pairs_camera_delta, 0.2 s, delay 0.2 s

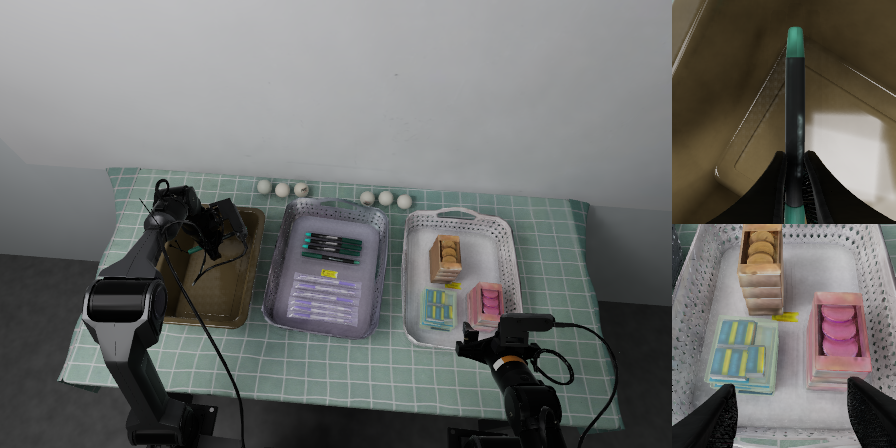R 288 204 824, 0 -27 96, 100 2 1, 61. L -284 35 1010, 10 31 95, 45 83 -32, 9. Camera 980, 2 -49 -87

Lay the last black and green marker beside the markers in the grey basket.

R: position x=+0 y=+0 z=+0 grip=+1 | L: position x=+92 y=-28 z=-81 rotation rx=+1.6 ry=+6.7 rz=+12.2 grip=-9
